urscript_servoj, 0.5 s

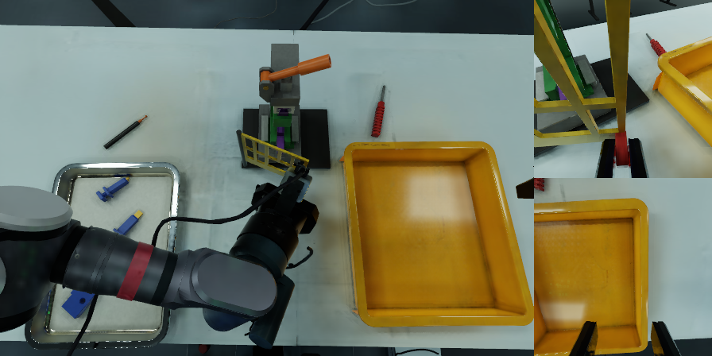R joints -10 -50 -21 -125 -53 109 -72, 249 -394 204, 6 -4 -100, -3 -100 4, 48. L joints -55 26 -98 -96 -38 71 -15, 284 -43 62, 78 -38 -50, -44 -90 0, 11. Camera 139 14 612, 29 0 -96, 1 -100 1
servoj([-0.1704, -0.8669, -0.3647, -2.1855, -0.9243, 1.9073, -1.2494]) # right
rq_move(0) # right
servoj([-0.9593, 0.4607, -1.7039, -1.6703, -0.6695, 1.2319, -0.2619]) # left
rq_move(197) # left

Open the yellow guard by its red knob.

servoj([-0.9755, 0.6027, -1.7657, -1.7651, -0.7605, 1.0878, -0.2770]) # left
rq_move(255) # left
